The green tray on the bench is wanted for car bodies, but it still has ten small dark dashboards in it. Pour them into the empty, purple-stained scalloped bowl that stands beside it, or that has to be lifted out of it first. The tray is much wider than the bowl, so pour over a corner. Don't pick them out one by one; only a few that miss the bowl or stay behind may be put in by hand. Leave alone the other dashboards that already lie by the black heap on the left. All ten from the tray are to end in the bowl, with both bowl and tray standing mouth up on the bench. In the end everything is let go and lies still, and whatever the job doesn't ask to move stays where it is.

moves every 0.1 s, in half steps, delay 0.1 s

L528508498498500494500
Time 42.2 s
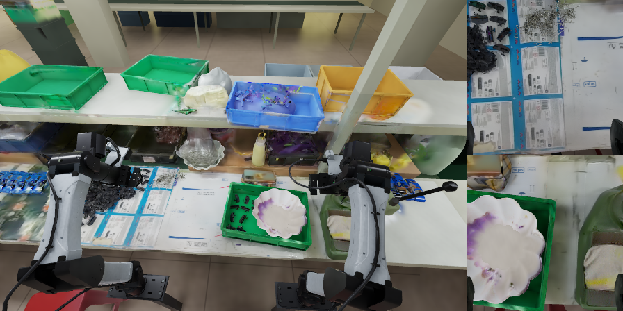C547 R576649344502589546600500495098 L402650357504589545600500490098

L556514495493500491500
L597526490489498483491
L621532486484494477491
L633538483482490473489
L635536487482486471493
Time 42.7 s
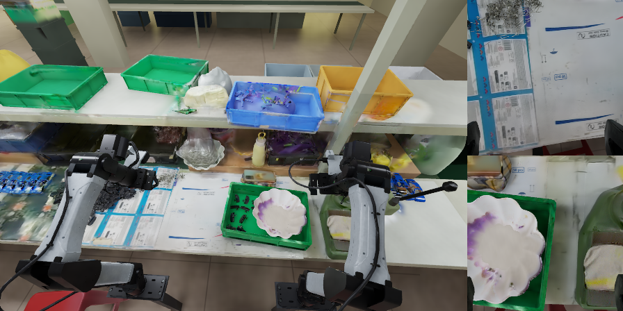C547 R576649344502589546600500495098 L423656354516592536598489483087

L638538490481484469491
L640540490479482470494
L641540488477484470491
L643540486475484468494
L645540484475486468491
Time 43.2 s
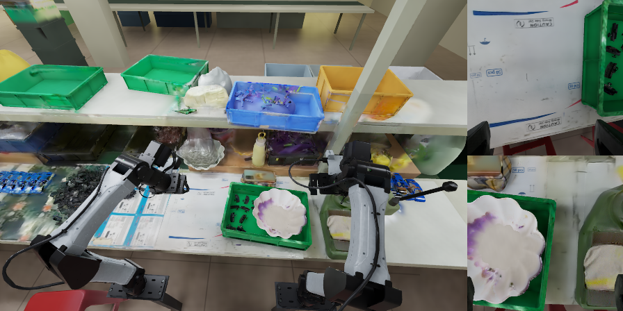C547 R576649344502589546600500495098 L453664352531592526595472487073

L647540482473488468493
L647540480471490468491
L647542478471490470494
L646542476471492470491
L646542474471492470493
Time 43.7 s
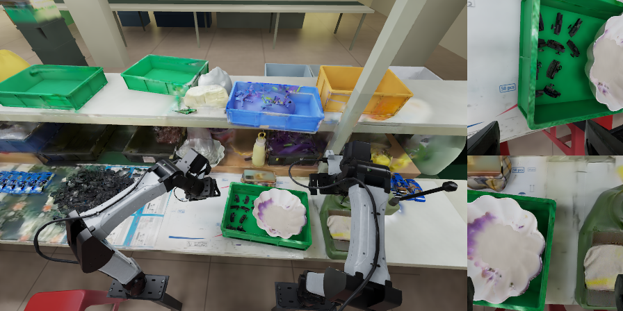C547 R576649344502589546600500495098 L485672350548586516588453493058

L642548476470492472490
L638554476470494474493
L613582482476494480500
L587604489483494485500
L549604488486496495500
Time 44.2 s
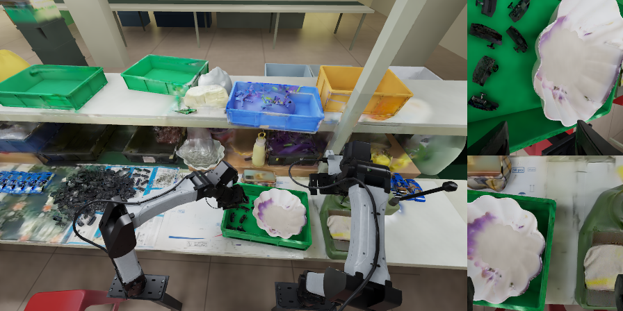C547 R576649344502589546600500495098 L512686348562578508578438500049

L525594488488496501500
L513550491492498501500
L509518493
L510504495
L510502495
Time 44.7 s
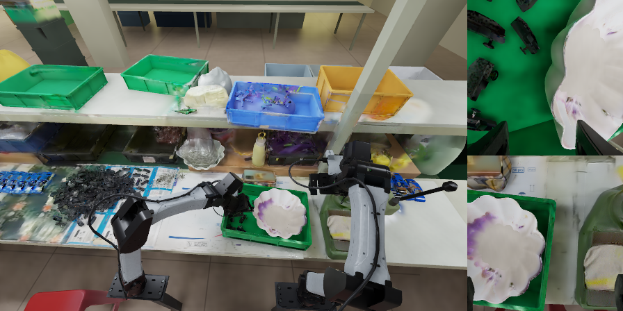C547 R576649344502589546600500495098 L514698347560580505580440504049

L508502495
L508502495
L508502497
L506502498
hold
hold
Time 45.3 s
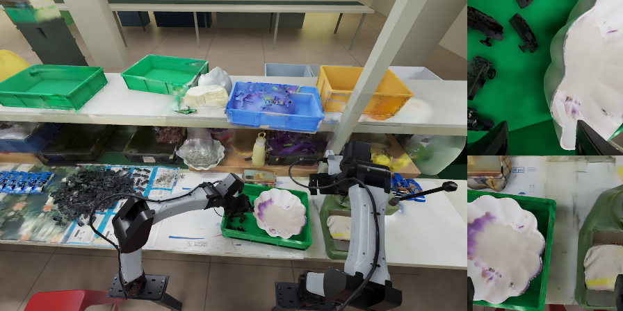C547 R576649344502589546600500495098 L515699346560580504579439505049

L502496502
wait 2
L516514503
L530528503
L534536503
L523520506
L521506510
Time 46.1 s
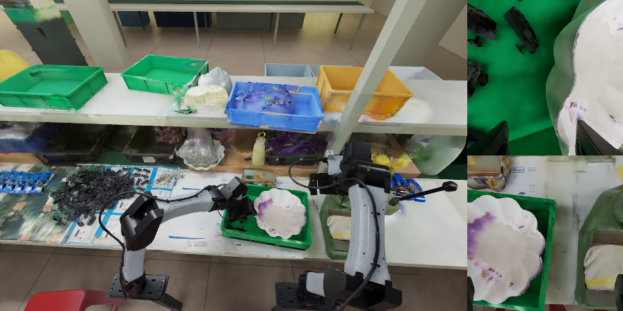C547 R576649344502589546600500495098 L519705345560580502580440505049

L523500514504498496500
L523506512
L519510508
L517506509
L517500511
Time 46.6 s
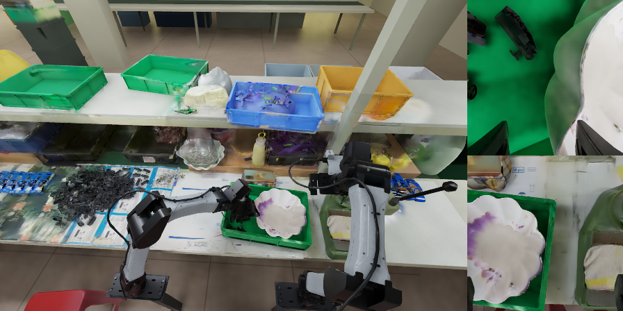C547 R576649344502589546600500495098 L522708346561579502579439505049

L517500511
L517502511
L513498511
L509496509
L507490511506496499500
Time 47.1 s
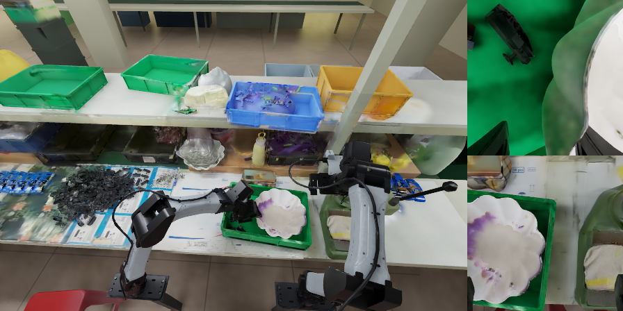C547 R576649344502589546600500495098 L524710346561579502579439505049

L507490509506496499500
L507490509
L505490512
L503492512
L501496508
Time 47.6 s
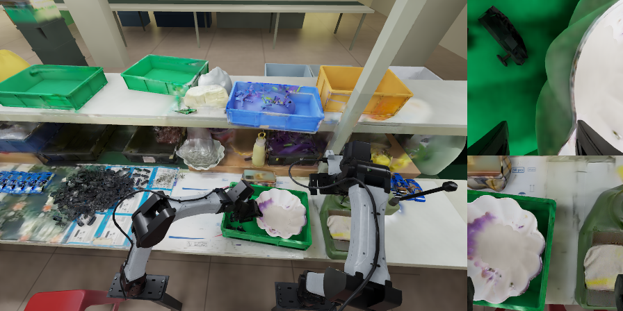C547 R576649344502589546600500495098 L525709347561579503579438505049

L500498504
hold
L500500500500500500460
L500500500500502500460
L500500500500502500473
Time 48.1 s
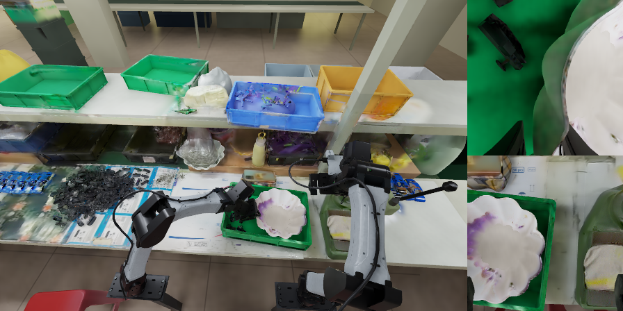C547 R576649344502589546600500495098 L526708348562578505578438504013

L494508497498502502487
L494510497498500502488
L494510497498500502488
L494510497
L494510497
L494510497
L494510497
L494510497
L494510497
L494508497
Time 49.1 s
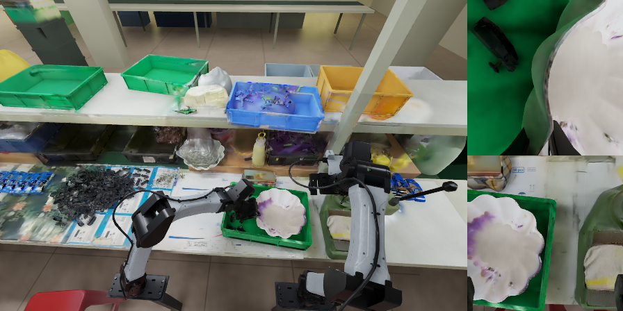C547 R576649344502589546600500495098 L526708348563578505578437504013

L494508497
L494492497
L494474497
L496438496496502502490
L498404498
L484372503498502498490
L475344508501502492490
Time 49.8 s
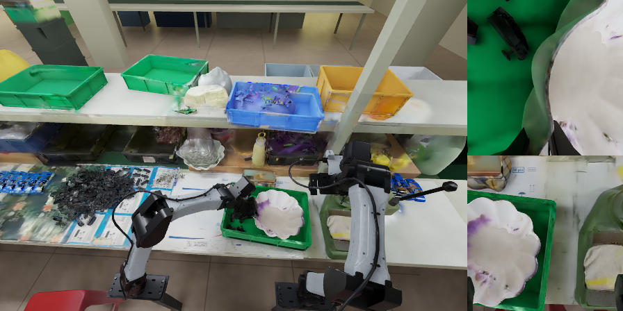C547 R576649344502589546600500495098 L521705345553585499584447510013

L441350519509504483490
L416364527514504473490
L386392526514504475490
L373424519510506481490
L375440513511508483490
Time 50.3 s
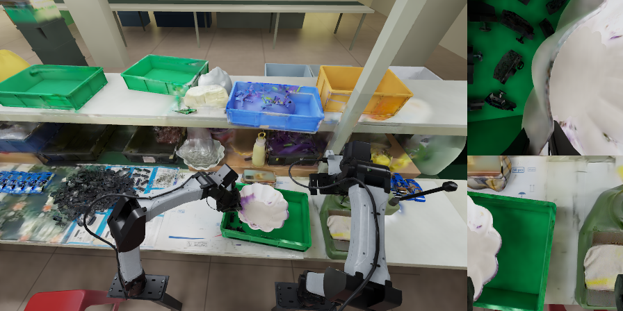C547 R576649344502589546600500495098 L500693349553584500584447512013

L374442511511510483490
L374440511512510481490
L377438512514512481490
L365452515513508487490
L367462517513508491490
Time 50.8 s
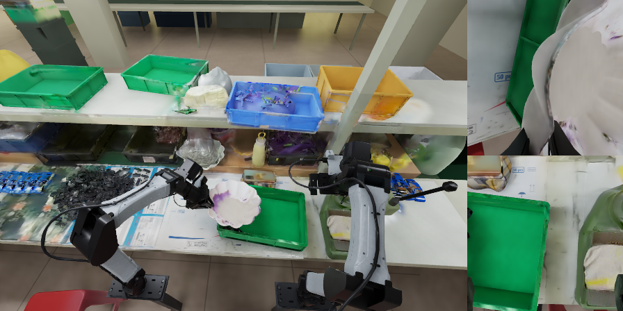C547 R576649344502589546600500495098 L470689351557582498581444514013

L371466515515510491490
L369468515517510491490
L369468517519512490490
L371466519523514492490
L384482524527516490490
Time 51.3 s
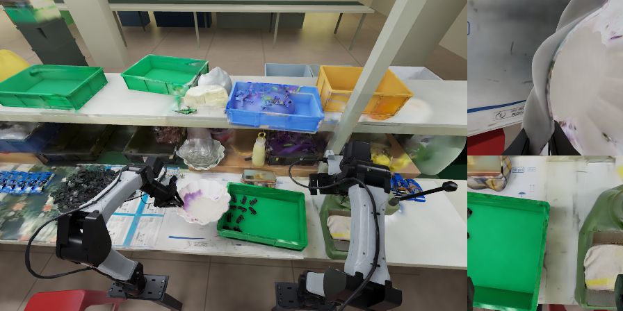C547 R576649344502589546600500495098 L439689351557582495581445520013

L392500533529516488490
L430546532525516490490
L466580525523514490490
L495584512517512491490
L504570506509506491490
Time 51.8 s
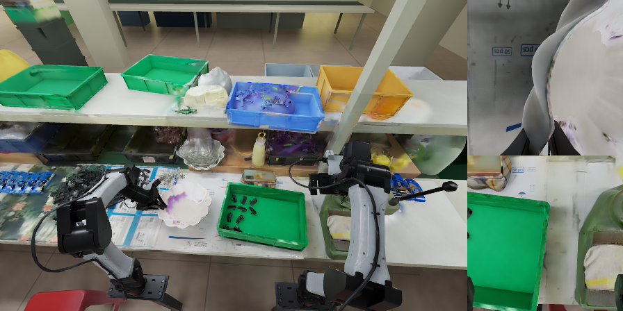C547 R576649344502589546600500495098 L424705353559581497581442511013

L505540512511502491490
L505522516509500491490
L503510516509500493490
L501510514506500498490
L497506510
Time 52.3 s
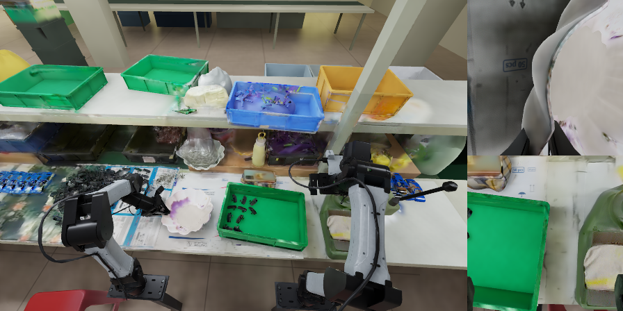C547 R576649344502589546600500495098 L425712353562578499578438507013

L495504508
L495502508
L495502508
L493502509
L493502509
L495502508
L495500508
L495500506
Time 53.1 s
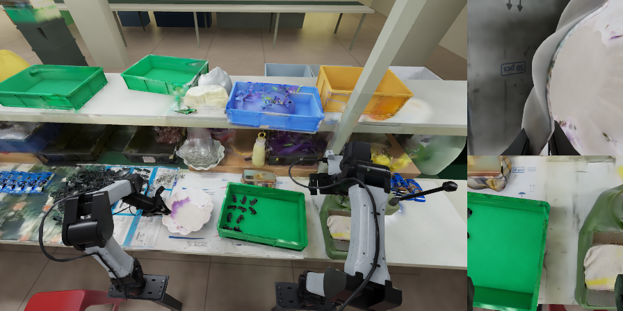C547 R576649344502589546600500495098 L425712354563578500578437506013

L495500506
L495500506
L495500506
L494500504500498502536
L494500504500498502536
L498496504502498500524
L506486505503500494500
L508484505505500494500
